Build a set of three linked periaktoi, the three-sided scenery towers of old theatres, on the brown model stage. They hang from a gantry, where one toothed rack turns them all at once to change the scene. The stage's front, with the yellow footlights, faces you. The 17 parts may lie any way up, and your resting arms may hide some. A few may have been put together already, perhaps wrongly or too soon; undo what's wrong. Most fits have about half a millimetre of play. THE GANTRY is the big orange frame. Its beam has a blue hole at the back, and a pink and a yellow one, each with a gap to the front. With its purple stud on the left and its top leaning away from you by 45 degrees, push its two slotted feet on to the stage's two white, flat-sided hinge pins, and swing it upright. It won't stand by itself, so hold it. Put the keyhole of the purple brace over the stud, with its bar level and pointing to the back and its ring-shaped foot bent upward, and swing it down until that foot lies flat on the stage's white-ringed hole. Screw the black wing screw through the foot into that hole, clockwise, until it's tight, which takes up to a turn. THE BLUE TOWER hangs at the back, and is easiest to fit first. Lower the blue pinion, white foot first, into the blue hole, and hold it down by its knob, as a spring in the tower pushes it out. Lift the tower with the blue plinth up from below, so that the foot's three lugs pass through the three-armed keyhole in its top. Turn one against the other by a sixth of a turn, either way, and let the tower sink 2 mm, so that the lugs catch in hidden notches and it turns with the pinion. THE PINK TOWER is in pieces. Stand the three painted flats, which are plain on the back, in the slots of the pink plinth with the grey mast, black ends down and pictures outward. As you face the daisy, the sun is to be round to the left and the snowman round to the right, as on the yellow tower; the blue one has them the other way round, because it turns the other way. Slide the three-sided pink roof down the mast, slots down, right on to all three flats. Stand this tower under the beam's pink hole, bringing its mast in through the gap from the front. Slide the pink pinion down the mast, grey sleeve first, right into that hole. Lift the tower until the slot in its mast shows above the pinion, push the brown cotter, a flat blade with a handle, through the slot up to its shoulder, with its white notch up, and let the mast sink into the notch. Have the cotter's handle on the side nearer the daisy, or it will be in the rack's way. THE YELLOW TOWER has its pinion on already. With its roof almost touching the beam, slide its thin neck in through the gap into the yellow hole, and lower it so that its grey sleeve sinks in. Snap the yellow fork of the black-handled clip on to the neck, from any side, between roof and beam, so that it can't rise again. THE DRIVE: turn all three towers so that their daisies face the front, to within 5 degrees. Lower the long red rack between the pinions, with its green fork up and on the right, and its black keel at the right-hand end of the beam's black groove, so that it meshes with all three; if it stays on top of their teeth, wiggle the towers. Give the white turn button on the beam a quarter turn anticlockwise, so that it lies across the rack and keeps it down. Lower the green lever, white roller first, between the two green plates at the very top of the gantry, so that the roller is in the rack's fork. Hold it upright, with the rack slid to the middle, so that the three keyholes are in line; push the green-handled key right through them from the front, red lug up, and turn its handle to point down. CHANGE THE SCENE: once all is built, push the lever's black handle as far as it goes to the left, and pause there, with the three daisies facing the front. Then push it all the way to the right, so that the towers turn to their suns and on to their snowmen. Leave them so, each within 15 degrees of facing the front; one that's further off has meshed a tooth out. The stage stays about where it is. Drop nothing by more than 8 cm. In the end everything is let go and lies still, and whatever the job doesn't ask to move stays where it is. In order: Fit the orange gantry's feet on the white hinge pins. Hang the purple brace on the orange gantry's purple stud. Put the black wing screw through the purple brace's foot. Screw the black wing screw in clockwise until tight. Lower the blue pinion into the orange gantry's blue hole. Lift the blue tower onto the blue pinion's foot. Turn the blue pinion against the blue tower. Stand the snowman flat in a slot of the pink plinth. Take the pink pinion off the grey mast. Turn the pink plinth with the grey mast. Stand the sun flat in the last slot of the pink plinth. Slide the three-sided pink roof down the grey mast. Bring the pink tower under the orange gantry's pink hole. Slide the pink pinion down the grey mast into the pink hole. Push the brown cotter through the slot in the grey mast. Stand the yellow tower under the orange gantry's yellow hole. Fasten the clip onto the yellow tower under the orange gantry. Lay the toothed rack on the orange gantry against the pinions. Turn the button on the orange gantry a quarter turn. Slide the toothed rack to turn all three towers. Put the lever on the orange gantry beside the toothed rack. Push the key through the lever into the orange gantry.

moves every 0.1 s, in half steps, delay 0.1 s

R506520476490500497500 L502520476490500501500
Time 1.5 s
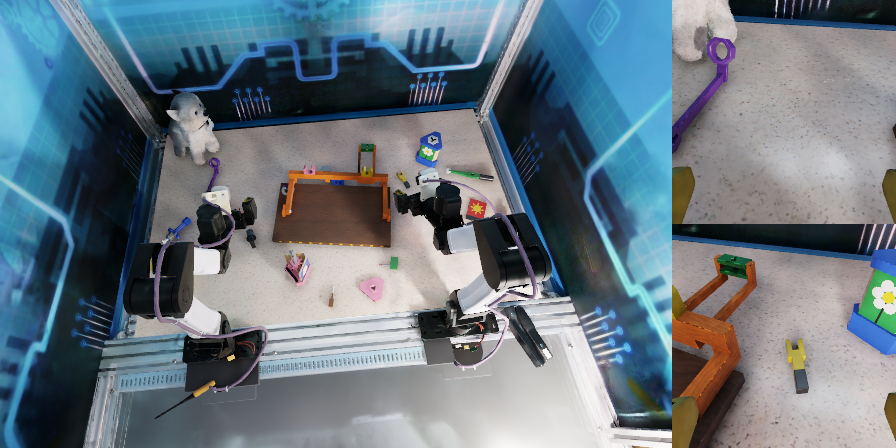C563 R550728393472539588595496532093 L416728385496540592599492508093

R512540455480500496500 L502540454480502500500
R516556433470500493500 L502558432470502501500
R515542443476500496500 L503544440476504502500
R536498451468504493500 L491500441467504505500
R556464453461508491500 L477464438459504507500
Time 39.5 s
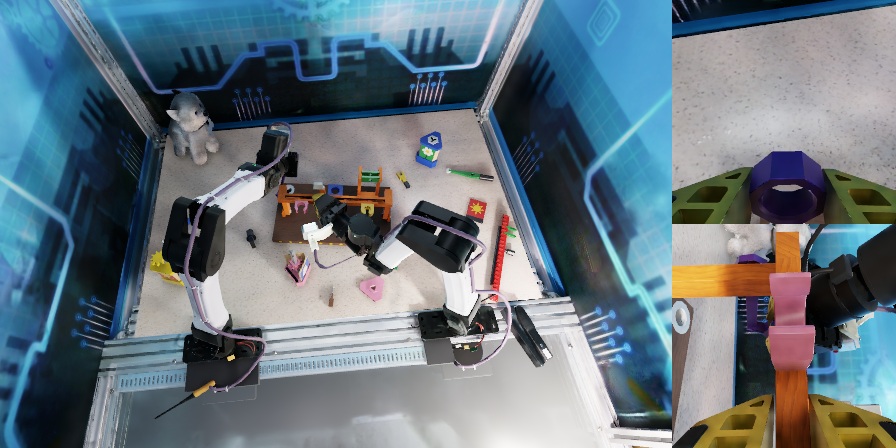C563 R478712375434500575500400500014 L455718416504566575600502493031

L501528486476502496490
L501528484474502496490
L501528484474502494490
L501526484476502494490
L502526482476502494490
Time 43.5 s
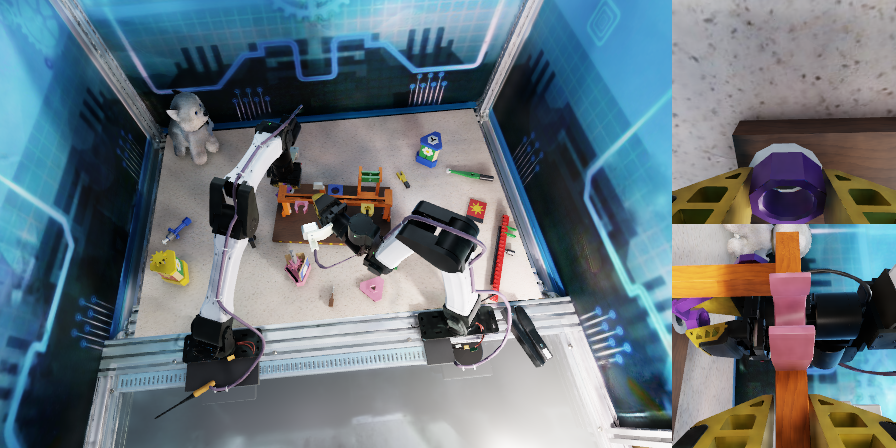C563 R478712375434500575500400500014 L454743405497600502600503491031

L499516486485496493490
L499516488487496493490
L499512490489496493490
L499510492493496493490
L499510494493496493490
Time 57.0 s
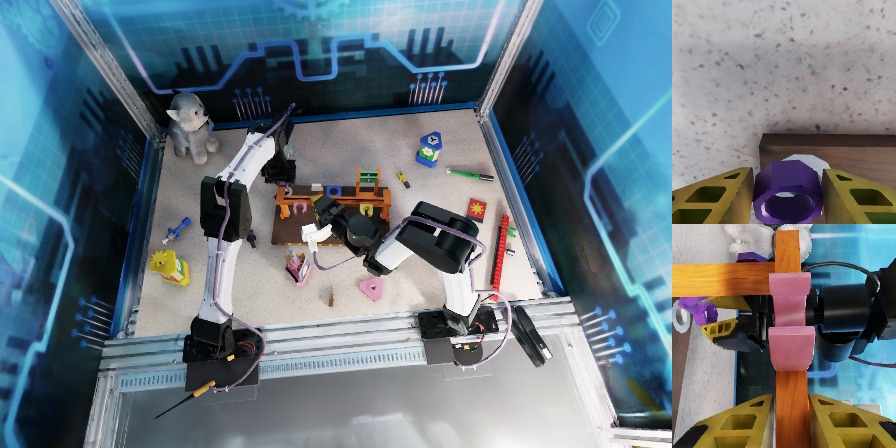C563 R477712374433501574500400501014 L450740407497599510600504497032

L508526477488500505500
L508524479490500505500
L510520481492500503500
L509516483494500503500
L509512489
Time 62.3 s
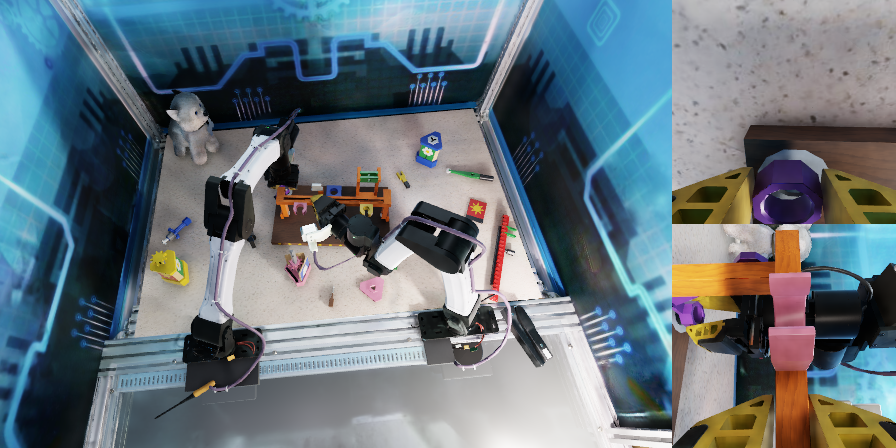C563 R477712374433500574500400501014 L451743404494600506600506497031

L500506496
L500506496
L500506496
L500504498
L500504498
L500504498
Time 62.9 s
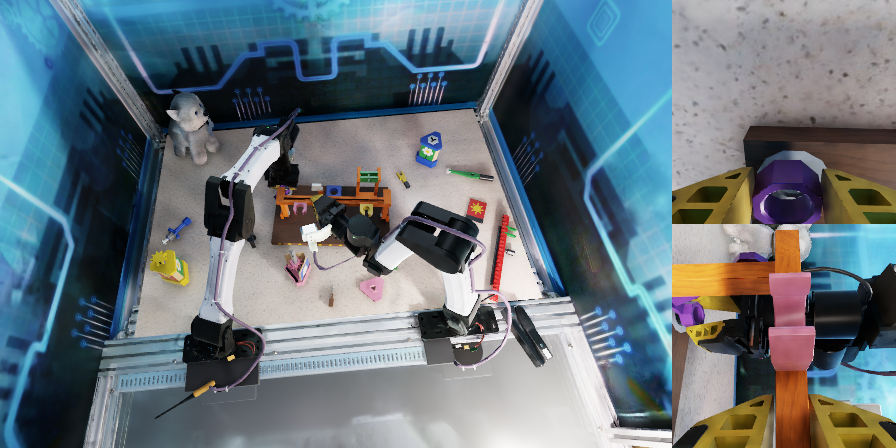C563 R477712374433500574500400501014 L451743404494600506600506497031

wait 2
L504506496
L506508495
L506508495
L504506494
L504506494
L504506494
L504506494
L502504496
hold
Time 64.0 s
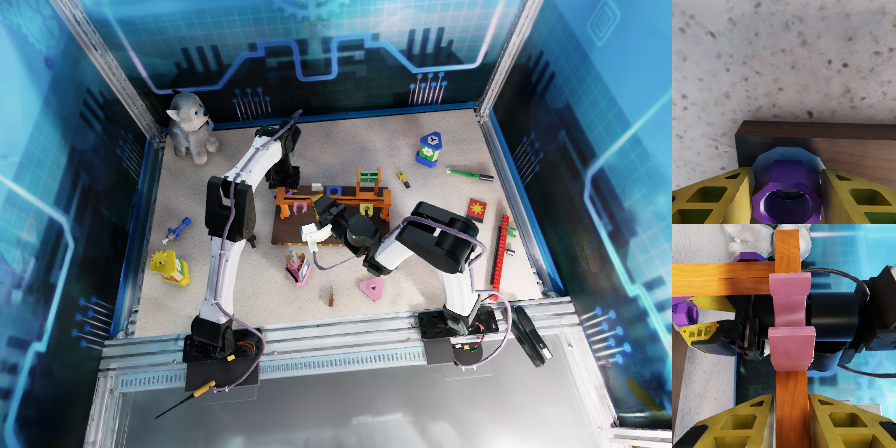C563 R477712374433500574500400501014 L452744403493600504600507497031

hold
hold
L500498502500502500526
L500498502500502500526
L502498502500502498515
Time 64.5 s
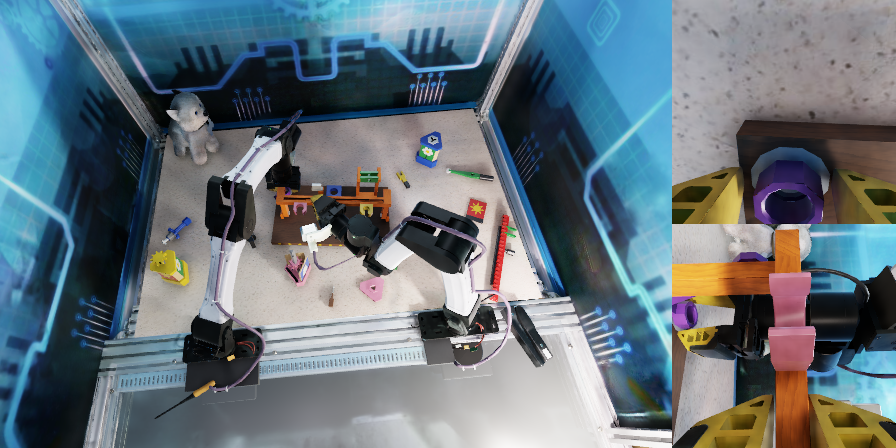C563 R477712374433500574500400501014 L452744403492600504600508499049

hold
hold
L492500501
L490500501
L492500501
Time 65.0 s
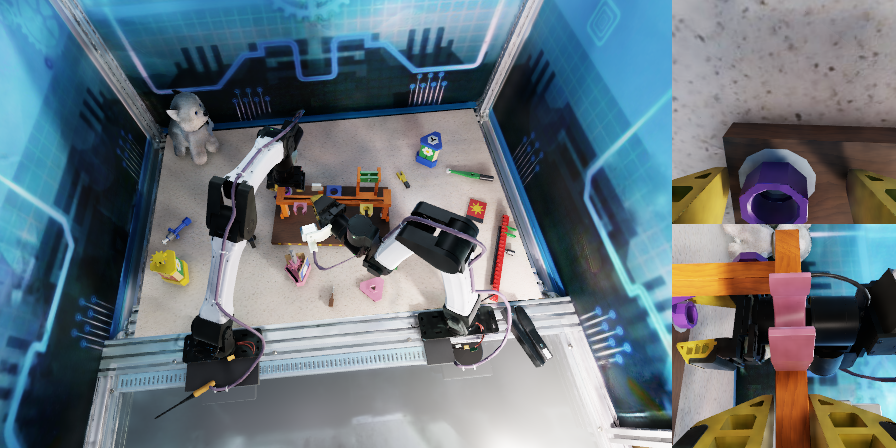C563 R477712374433500574500400501014 L453744403494600505600507498057

L494500499
L494500499
L494500499
L494500499
L496500500
L496500500
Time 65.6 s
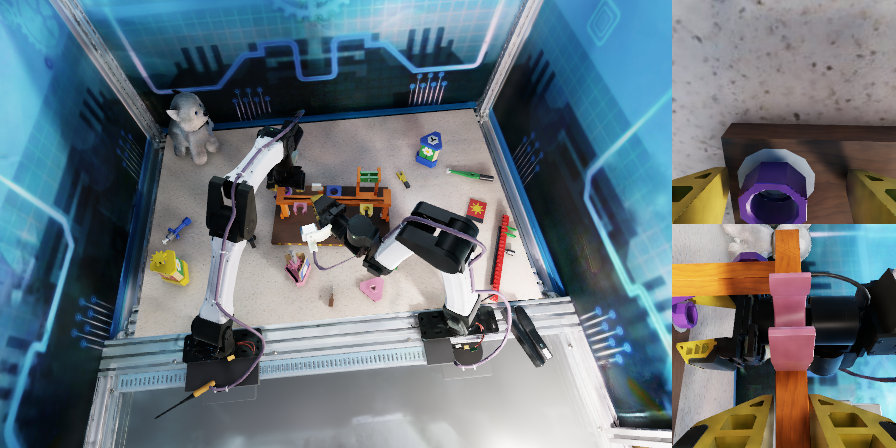C563 R477712374433500574500400501014 L453744403494600505600506497057

hold
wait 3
L493484489496500504500
L488468481492500505500
L489456487494500503500
L494444501500500502500
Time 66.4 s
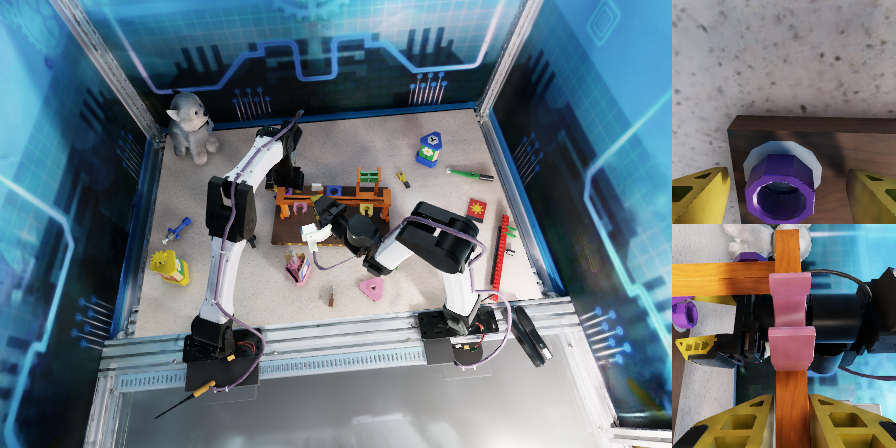C563 R477712374433500575500400501014 L452743402493600503600507497057

L499444512504500500500
L501450512504500500500
L500470504
L496488496
L495498492494500503500
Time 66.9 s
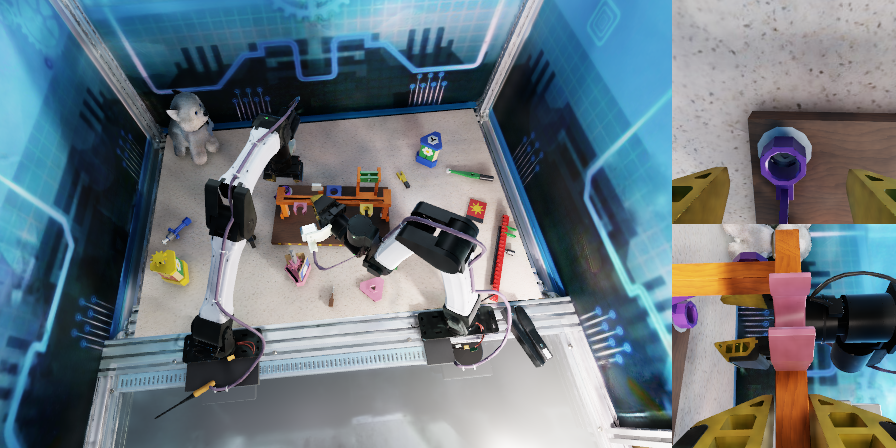C563 R477712374433500575500400501014 L453734405494600508600506497057

L497500494
L496496498
L498494498
L498494500
hold
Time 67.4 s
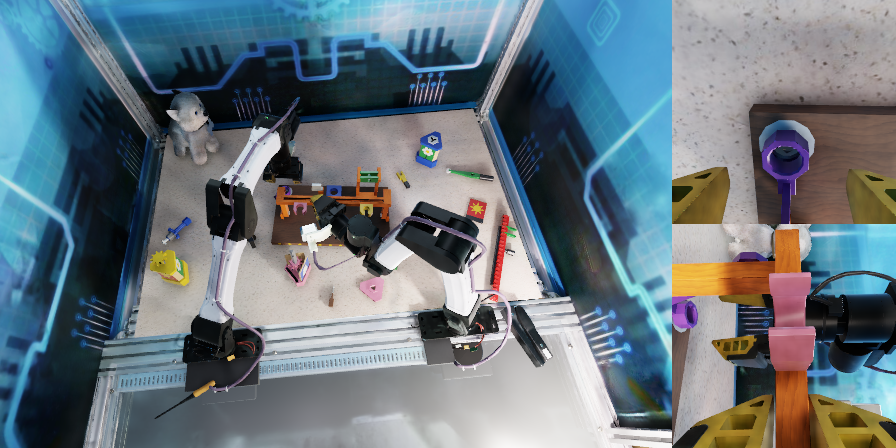C563 R477712374433500575500400501014 L453734404494600505600506497057

hold
hold
hold
hold
hold
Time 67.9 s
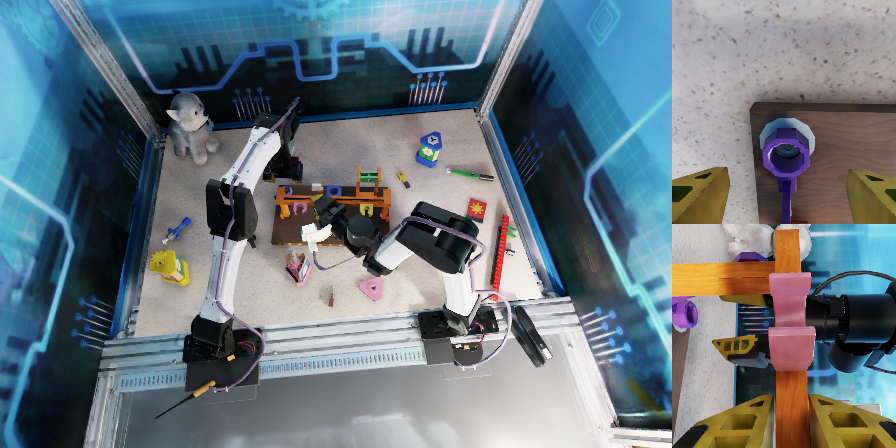C563 R477712374433500575500400501014 L453734404494600505600507497057

hold
L496476520516494497500
L493452538533486495500
L484426529541482493500
L474390520549480492500
L472364518553480492500
L471360510555478491479
L468376497553478492479
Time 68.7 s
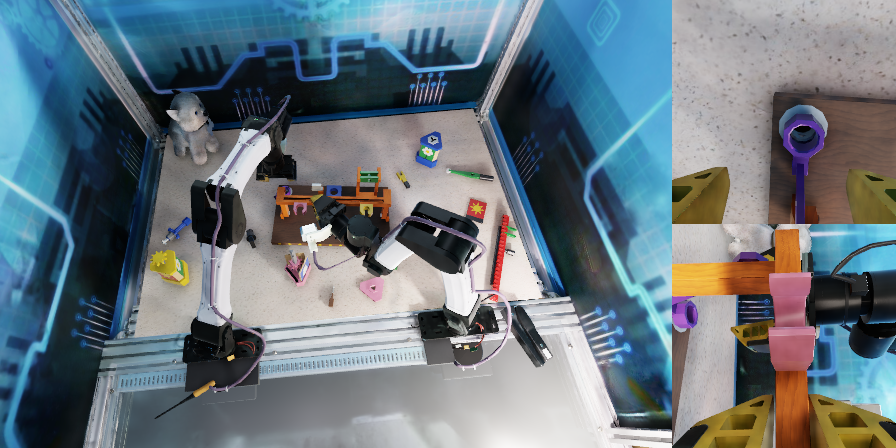C563 R477712374433500575500400501014 L449726403495599516600504504052

L463396483547478492488
L460402479549476492500
L458402476553474490500
L458406476553474492500
R500500502 L456412472555474491500
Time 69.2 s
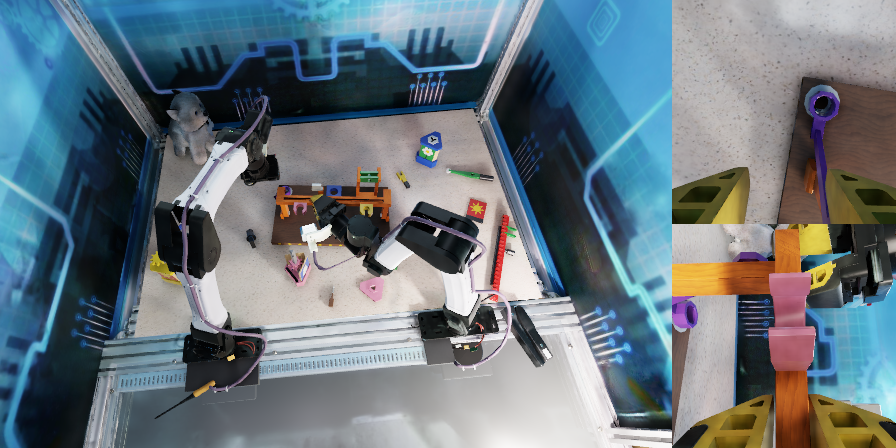C563 R477712374433500575500400501014 L441712393496594533599499515036

R500502504496500500490 L455422468557472491500
R499502506 L455436466553472490500
R499502506 L461454465549474492500
R499502506 L467472465545474494500
R499500506 L470492455541474495500
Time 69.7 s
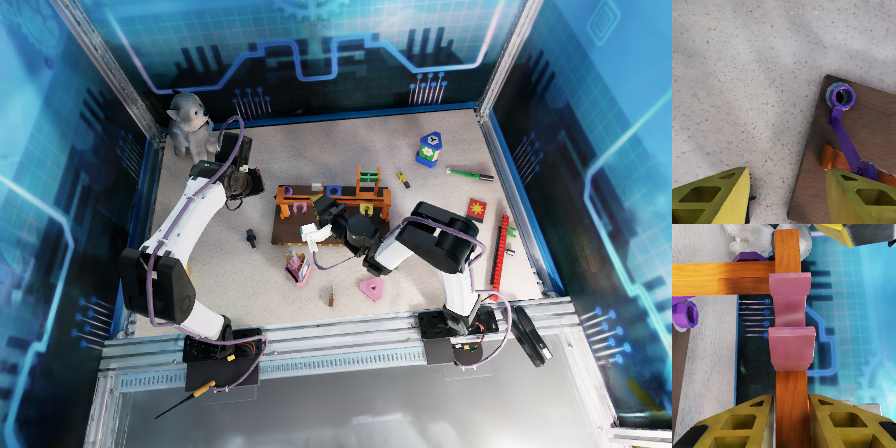C563 R477712374433501575500400501014 L433706380494587549596491526036

R500500504 L476488470536478497500
R500500504 L484496477534482499500
L490508481532482499500
L493528469526484500500
L498518478526486500500
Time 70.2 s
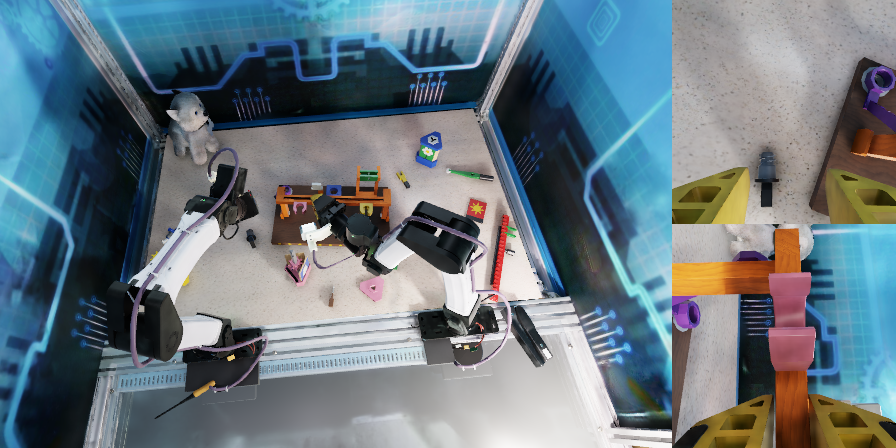C563 R477712375434502575500400502014 L428714369488584553593491535036

L501516484524488500500
L503522484522490502500
L506536476518492504500
L503522486518492504500
L507516493516494503500
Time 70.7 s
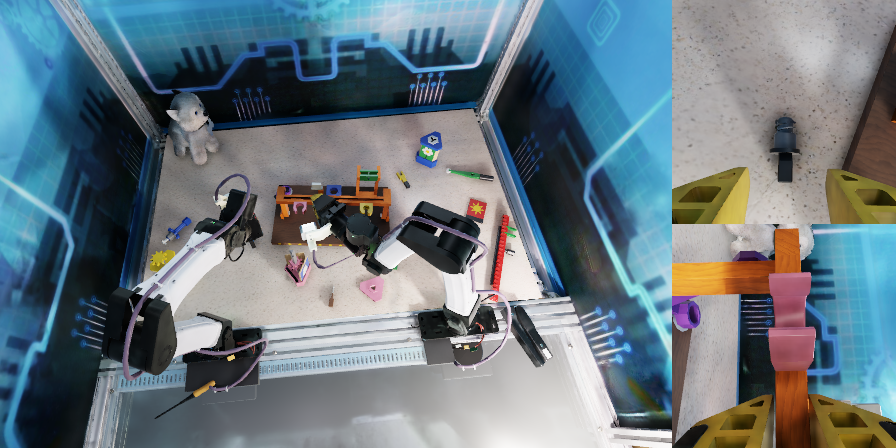C563 R477712375434502575500400502014 L428726360483585550593496537036

L506510499516496503500
L508520495512498503500
L507524493510498505500
L504520496510496503500
L504512502512496503500
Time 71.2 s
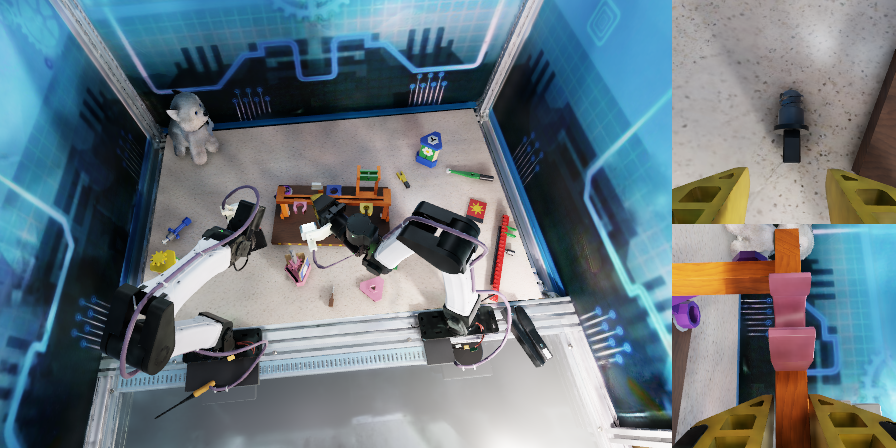C563 R477712375434502575500400502014 L430732356481586548594500535036

L502508502512496501500
L502506502512496501500
L502510500512496503500
L502510500510496503500
L502512500510498503500
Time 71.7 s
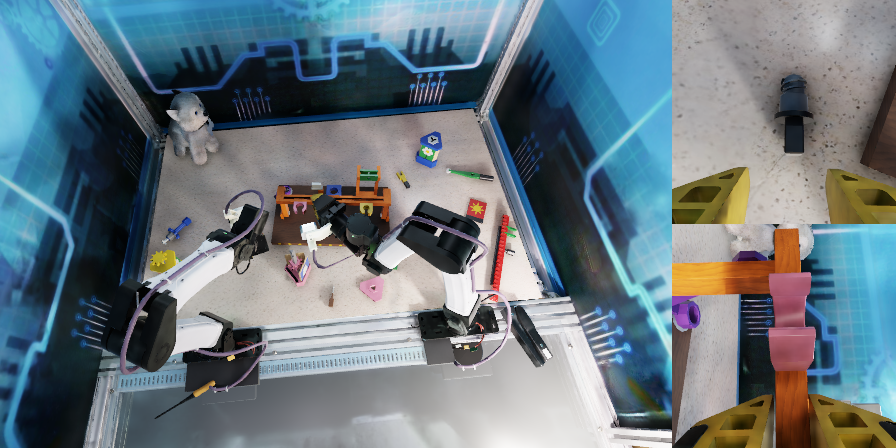C563 R477712375434502575500400502014 L430735354480586546594503535036

L500510500512496503500
L500506502512496503500
L501500506514496501500
L499496510514496499500
L499494510514496499500
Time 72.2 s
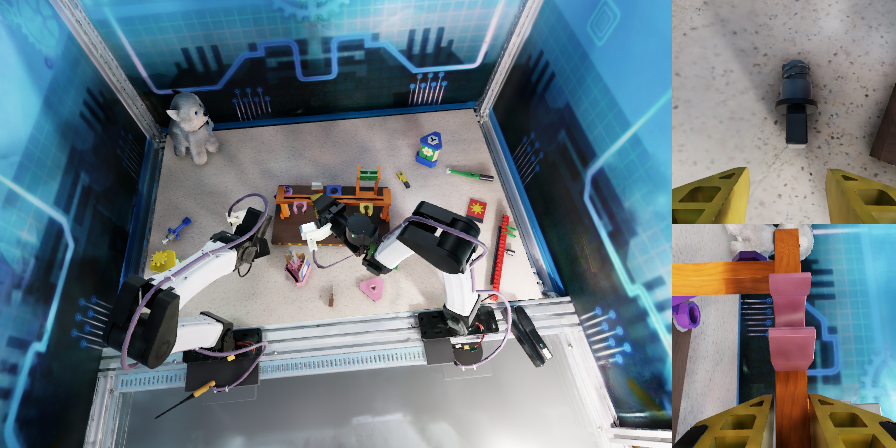C563 R477712375434502575500400502014 L430737353479587545594505534036

L499496508514496499500
L499496508514496499500
L501494508512496499500
L503488510512498499500
L503486510510498499500
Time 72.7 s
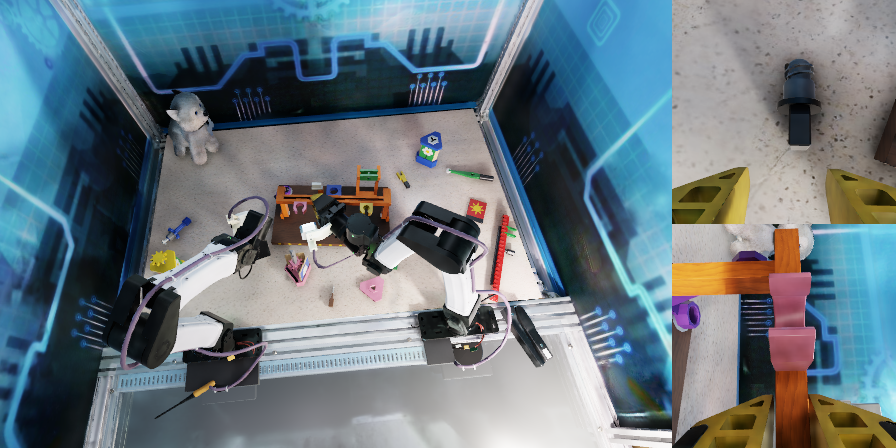C563 R477712375434502575500400502014 L430738353478585547593505535036

L501490506506498499500
L500496502
hold
hold
hold
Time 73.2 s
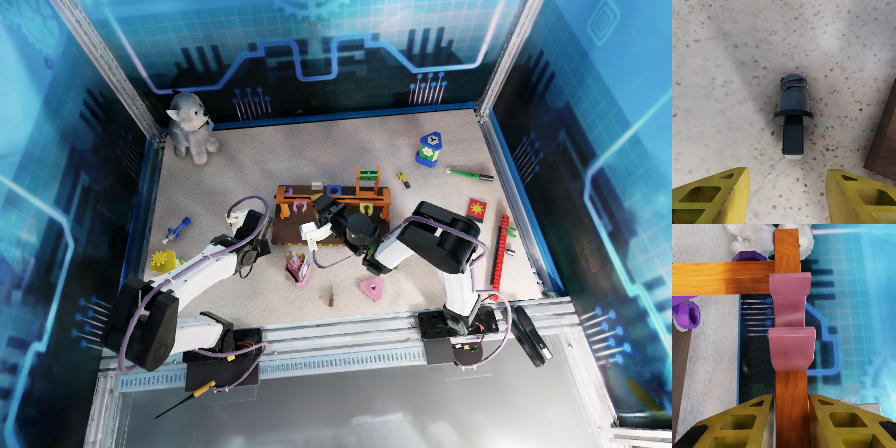C563 R477712375434502575500400502014 L430737354478584550593503536036

L505502514506504497500
L511504531513508493500
L507514535510508495500
L505524531504508496500
L500534522498506498500
L497538514494506499500
